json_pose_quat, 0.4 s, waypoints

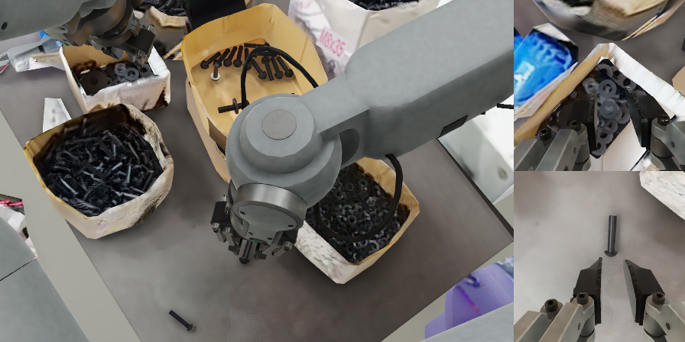R 290 18 40, 0 0 -100, -58 -81 0, 21. L 575 69 71, 21 -19 -96, -67 -75 0, 24. Camera 68 187 860, 35 -24 -90, -38 -92 10
{"right": {"position": [0.290, 0.018, 0.040], "rotation": [0.001, 0.952, -0.307, 0.001], "gripper": 0.021}, "left": {"position": [0.575, 0.069, 0.071], "rotation": [0.050, 0.925, -0.353, 0.133], "gripper": 0.024}}

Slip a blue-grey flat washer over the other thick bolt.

{"right": {"gripper": 0.022}, "left": {"position": [0.575, 0.068, 0.053], "rotation": [0.050, 0.925, -0.353, 0.132]}}
